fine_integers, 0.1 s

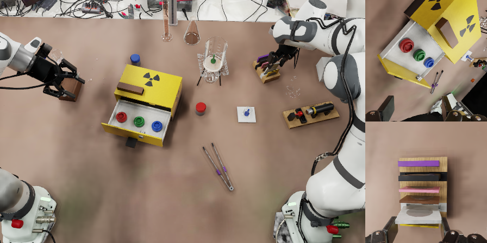R 637 -471 94, -5 13 -99, 37 -92 -14, 60. L 371 341 272, -14 -75 -64, 54 -60 59, 65. Camera -198 -30 1184, 44 -1 -90, 2 -100 2
63724,-47063,9441,-29452,-5747,433,5963,37117,34134,27164,22360,5911,-4583,6480

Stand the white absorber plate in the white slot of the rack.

63958,-47036,8776,-29449,-5739,446,1955,37122,34131,27158,22357,5911,-4581,6446
